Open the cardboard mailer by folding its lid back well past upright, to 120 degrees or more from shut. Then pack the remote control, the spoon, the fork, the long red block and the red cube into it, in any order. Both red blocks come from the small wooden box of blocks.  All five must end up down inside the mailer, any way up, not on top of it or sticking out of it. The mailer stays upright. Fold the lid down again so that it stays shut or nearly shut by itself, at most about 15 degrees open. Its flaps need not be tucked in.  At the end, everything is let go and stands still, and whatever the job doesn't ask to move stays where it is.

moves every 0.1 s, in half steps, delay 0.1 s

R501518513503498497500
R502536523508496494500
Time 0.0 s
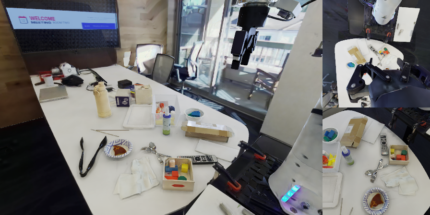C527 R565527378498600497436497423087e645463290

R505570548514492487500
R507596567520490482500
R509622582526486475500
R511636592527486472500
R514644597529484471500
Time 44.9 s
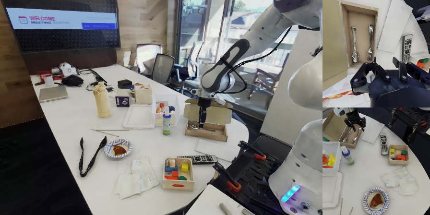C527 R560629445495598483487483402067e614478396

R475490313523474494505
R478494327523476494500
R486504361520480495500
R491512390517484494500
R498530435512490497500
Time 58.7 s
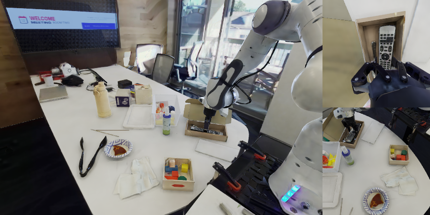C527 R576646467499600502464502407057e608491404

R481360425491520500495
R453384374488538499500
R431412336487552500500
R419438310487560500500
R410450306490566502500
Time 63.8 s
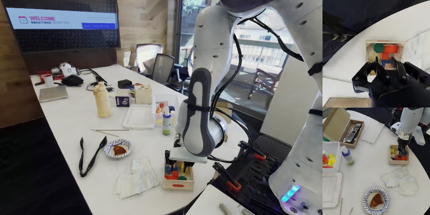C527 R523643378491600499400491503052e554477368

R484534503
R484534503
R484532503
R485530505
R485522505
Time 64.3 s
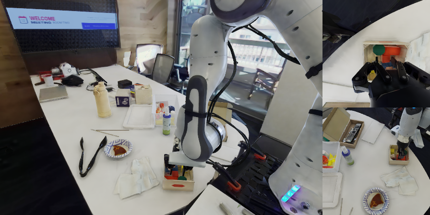C527 R523648378491600499400491503052e551482370

R486514504
R487508506
R487506506
R489504505
R489504505
R491504504
R491504504
R491504504
R491504504
R491504504
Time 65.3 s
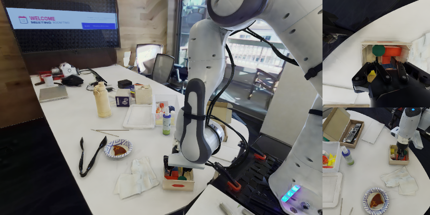C527 R522650378491600499400491502052e550484371

R490504502
R492504502
R496502500
hold
hold
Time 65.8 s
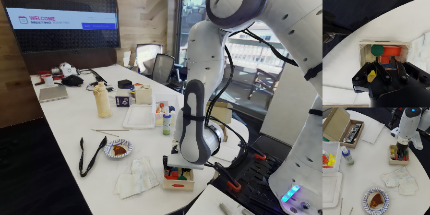C527 R521650378490600499401490502052e550485371

hold
R502494499501500502460
R506488495501500502460
R511482499500500500460
R517476503500500500461
R519454502500500500470
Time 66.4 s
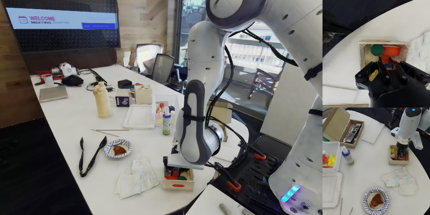C527 R521650379490599500401490502030e550484371

R519430502500500500470
R520404500500500500470
R521386497
R531368501
R540358506496502495490
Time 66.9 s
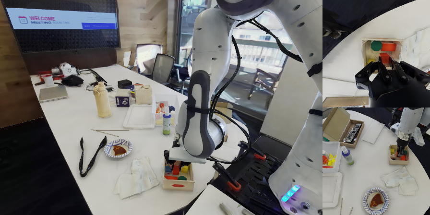C527 R521641380488599502401488502030e555476368

R564374543494504496490
R585396575494506496490
R605430608494508496490
R612456622494508496490
R607476627494508496490
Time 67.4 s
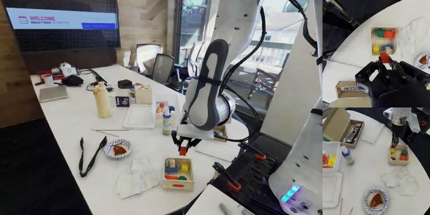C527 R531624394489599503401488506030e572461367

R600484626495506498490
R589488626495506498490
R586488628495506498490
R585494631493506499490
R585498631494504501490
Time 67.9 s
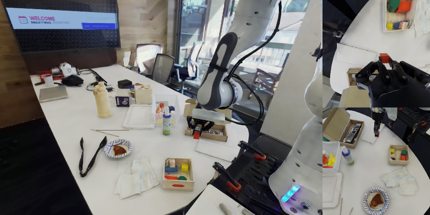C527 R551621420490599504401490513030e587460376

R585506632494504501490
R586510634494506501490
R584516635494506501490
R583518636494506501490
R583520638494506501490
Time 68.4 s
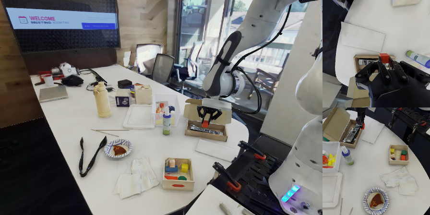C527 R568621446490599504402489519030e599464384

R586522639494506501490
R580530626493504499490
R573536614493504499490
R551554582495502498490
R533568557
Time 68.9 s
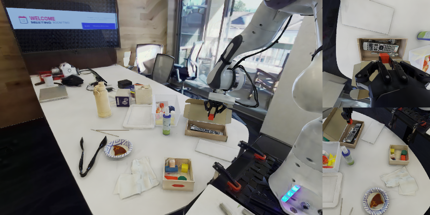C527 R583624470490599504404489524030e606474394

R516566530
R509556516
R510540511
R509524509
R510512508
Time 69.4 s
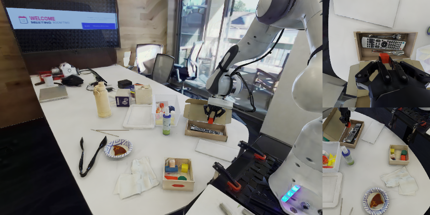C527 R584635475490599503404489525029e607483400

R511504506
R511500506
R511498504
R512498503
R512500503
R512500501
R512500501
R512500501
R512498501
R512498503
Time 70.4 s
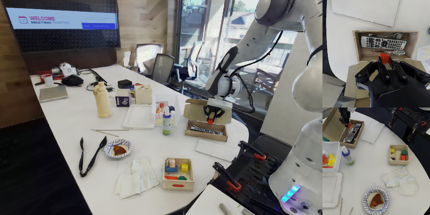C527 R584636475490599503404489525030e607484401

R510498502
R510498502
R509500500
R509500500
R509500500
R509500500
R509500500
R506500499
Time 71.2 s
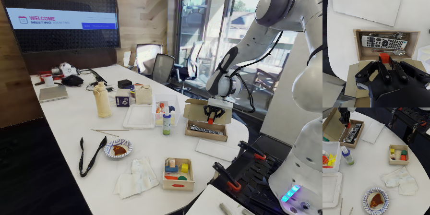C527 R585636476490599503403490524030e607485401

R504498500
R504498498
hold
hold
hold
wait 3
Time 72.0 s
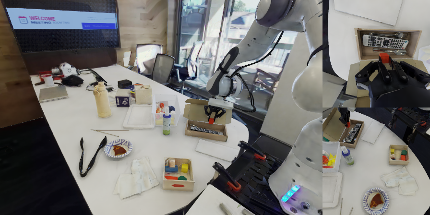C527 R586636476491600503403490523029e607485401

R497498497
R495498498
R496498500
R496498500
hold
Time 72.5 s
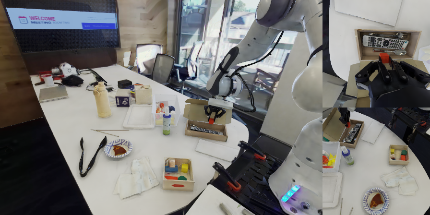C527 R586636476491600502403490524029e607485401

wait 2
R497516497
R494534496
R494552496
R494562501
R494566507
R494568511
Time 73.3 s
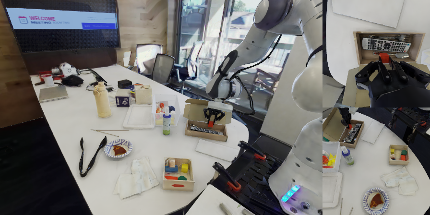C527 R585642474490600500403491524029e607488403

R496554515507500501490
R498540514507500501490
R498528510506500499514
R498518510506498499508
R499510512506498499508
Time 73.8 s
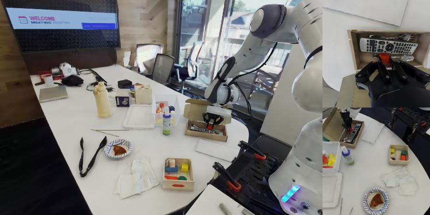C527 R585649474490599499404490525032e607494405

R499506512506498499500
R500506509506500499500
R499506507
R499506507
R499506507
R499506507
R501506506
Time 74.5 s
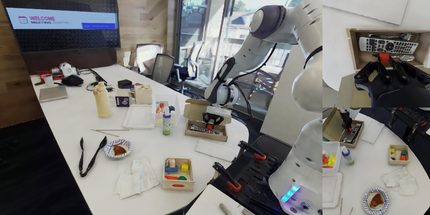C527 R585649475490599500404490524037e607495406

R499506503
R501504502
hold
hold
hold
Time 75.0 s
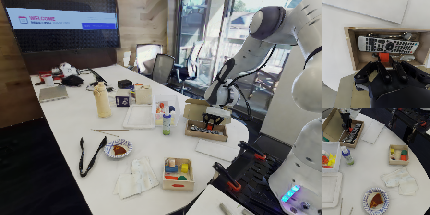C527 R585650475489599502404489524037e607495406

R504472498
R508446494
R511412490
R515384484
R496370449497484499515
R477368412494470501515
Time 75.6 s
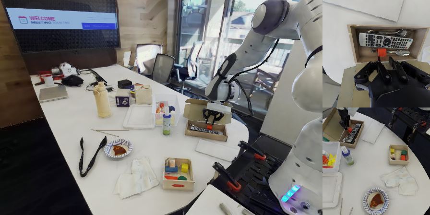C527 R585641478490599505403489523038e607489403

R443394363492448502511
R421422329490432502500
R412446309490422502500
R409458308493418503500
R412462314497416503500
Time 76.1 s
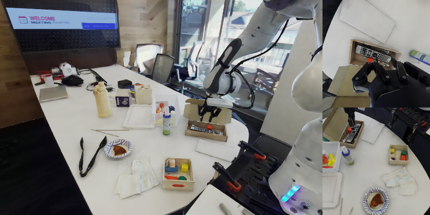C527 R569628457487599498401487490051e606474394

R413462322500416504500
R415466326500416504500
R415468330499416503500
R414472333501416502500
R411474336501416502500
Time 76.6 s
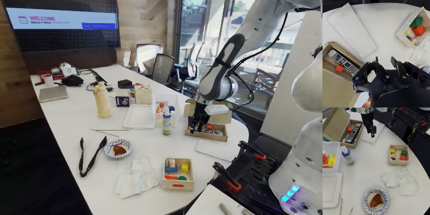C527 R548625425487598488420483443051e601467387

R409478337501416502500
R410482339501416502500e433474456
R416488347501418502500e431482459
R419492353501420502500
R433504379500432500500
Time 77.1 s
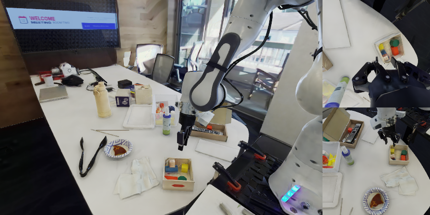C527 R527624393492598481459480411051e589465383

R449516400500442500500
R473542431499460498500
R487564458499474498500
R494566483499484498500
R496558495500492500500
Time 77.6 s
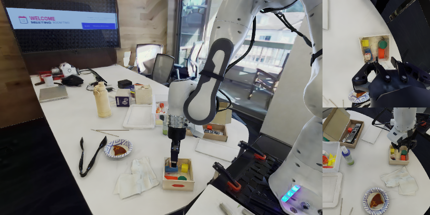C527 R518629375498598479487479403051e578468380

R496542502
R495528504
R495514504
R496506506
R496502506
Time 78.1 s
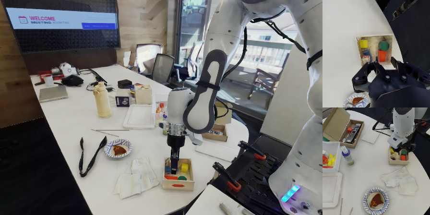C527 R518636373499598478489478403051e573474383

R496500506
R498498505
R498498505
R498500505
R498500505
R498500505
R500500504
R500500504
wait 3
R497512497503498501486
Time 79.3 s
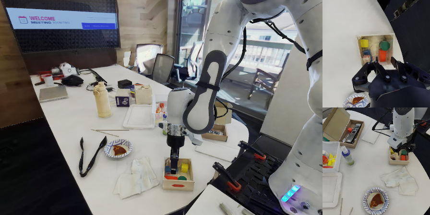C527 R518636374499598479489479403051e572474383

R497526493504498500487
R497538488504496500490
R496544486
R496544486
R496542491
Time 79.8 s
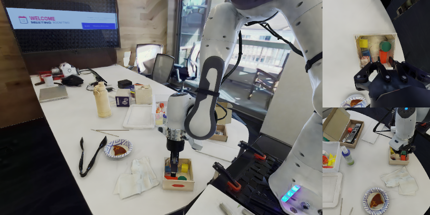C527 R518641373499598482491482402037e567477382

R498538496
R499532498
R499528498
R497526497
R497522497
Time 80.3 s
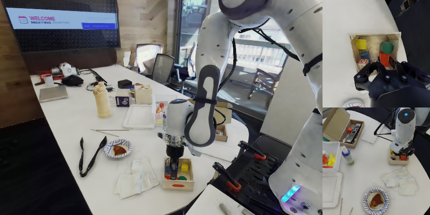C527 R518647371499598482491482402037e563482382

R497520497
R498514496
R499510498
R499506498
hold
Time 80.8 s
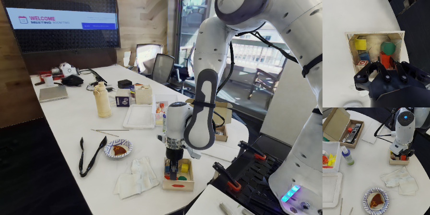C527 R518649371499598482491482402037e561484383

hold
hold
R505496496502500499462
R508490494502500499462
R508484503502500499465
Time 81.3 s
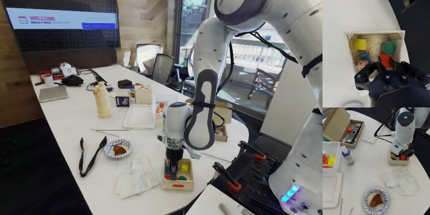C527 R517650371499598482491482402032e561485383

R510480511499500498469
R509466516499500498469
R509452520499500498469
R510426522
R513406518
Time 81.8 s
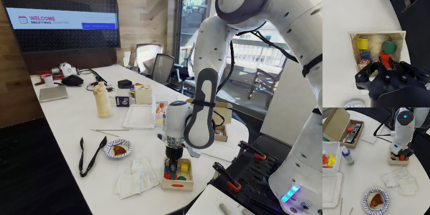C527 R517648373498598482490482402030e562483383

R518382520
R523364522
R546366543500496496490
R571374562502498495490
R603408589504500494490
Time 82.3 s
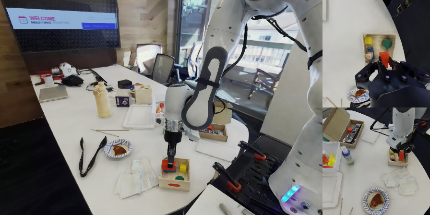C527 R515631379497598483490482402030e575471382

R627438602506502493490
R636462609506502493490
R636474609504502494490
R633478612504502494490
R632480613506502493490
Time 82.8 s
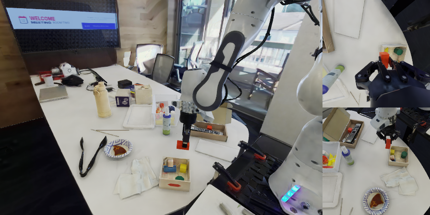C527 R534622401497599488485488402030e591463380

R630480614506502495490
R629480617506500495490
R627484618506500493490
R626486620506500493490e546498503
R625490618506500493490
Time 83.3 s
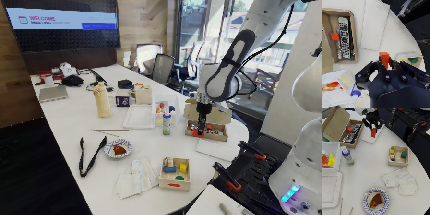C527 R557621425498600494480494402030e602462382

R621494618504500494490
R617502615503500497490
R615508616501500497490
R615516616501500497490
R614520619501502497490
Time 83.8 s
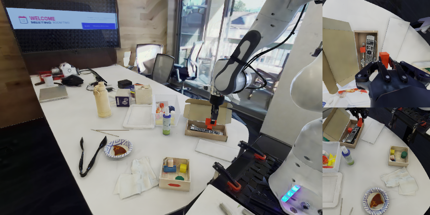C527 R579620449501600501477501403030e610465385

R602526607
R588532596499500498490
R562550568
R543566546
R523564522494496501490
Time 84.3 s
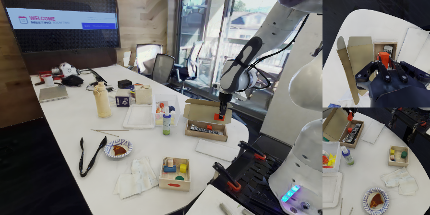C527 R597624467502600505474505404030e616472392

R512556512496496502490
R505540506
R505526506
R504512505
R504504505
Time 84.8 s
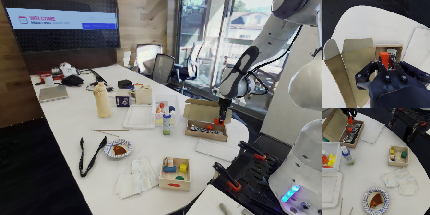C527 R599633469502600503474504404030e617480397

R504500505
R503500503
hold
hold
hold
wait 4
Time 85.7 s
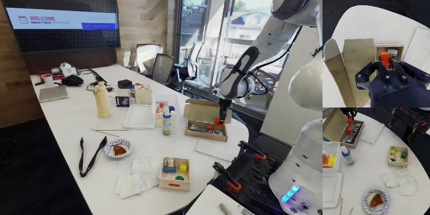C527 R599634469502600503475504403030e618480398

hold
hold
hold
R500516500
R502534499498500501490
R504550498
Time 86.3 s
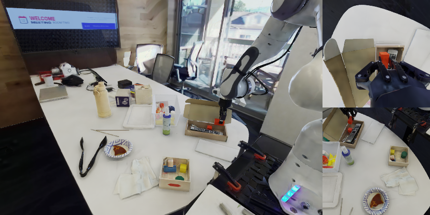C527 R599634469502600503476504403030e618481398

R504560500
R505562502
R503560503
R502544504
R500530504
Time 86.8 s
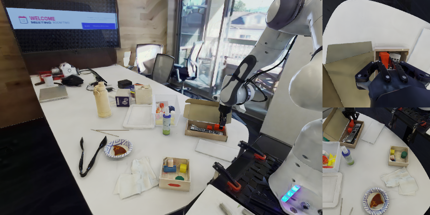C527 R600645468501600502475502403030e618488402

R499516507501498497514
R499506507501498497508
R500500504501498497508
hold
hold
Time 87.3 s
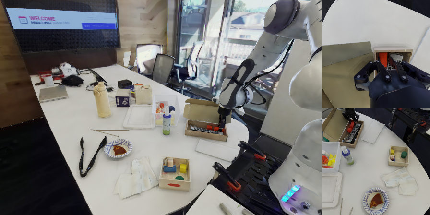C527 R600648469501600502475502403038e617491403

hold
hold
R501472497
R499444494
R498412492
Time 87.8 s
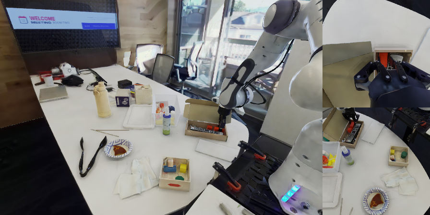C527 R600647469501600503477503403038e617490403

R499382487
R497360493492528502461
R497350495482552504461
R496360502477576508465
R493376508474588510474
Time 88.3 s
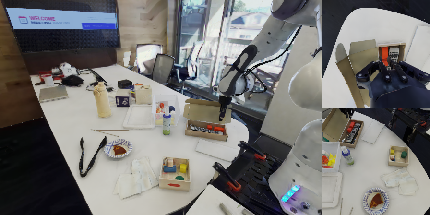C527 R600629474502600502464503407021e617480397

R490394516474594510484
R486408522473598513493
R483414530473598513500
R481416535473598513500
R486420560473596513500
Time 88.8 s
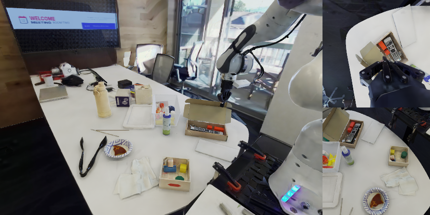C527 R600610481494599491418490443000e617474393

R490424584473594513500
R505452615479570512500
R512482640484546509500
R514524639488526508500
R511552634490514507500
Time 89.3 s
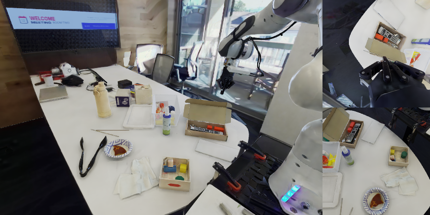C527 R603597499485598487403484485000e617481398

R501584592490508507500
R496598559494506505500
R491602524494506505500
R491598495495504504500
R491590484495504504500
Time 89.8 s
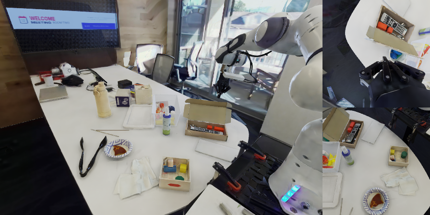C527 R604613512483597485402481489000e616505408

R492584484e493536508
R494556487e491524504
R494530492
R492508497
R493496499
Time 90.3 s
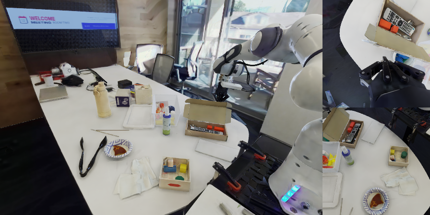C527 R604626509484597484402482490000e615512410

R493494499501502506500
R495494498501502506500
R494496496498502505500
R493496494498502505500
R493496494498502505500
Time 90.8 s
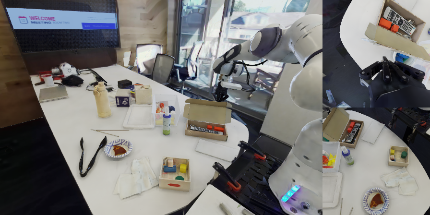C527 R604626510484598485402483490000e615512410

R493496494498502505500
R493496494499502507500
R493494494499502507500
R495496494498502505500
R497496495
R497496495
R489494472
R480492452498498505500
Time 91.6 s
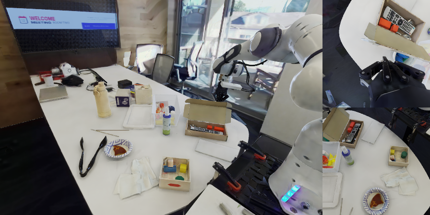C527 R604626510484597485402482490000e615511410

R476478429
R472464411
R472448396
R472438383
R469442367495500504500
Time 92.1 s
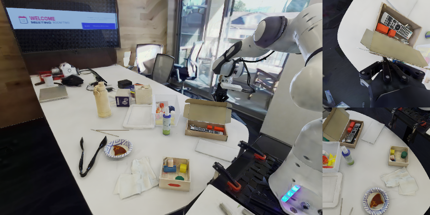C527 R601624502484598485402482489000e615501407

R466450355495502504500
R464468347496502506500
R465482344498502505500
R467502348498502505500
R468514354
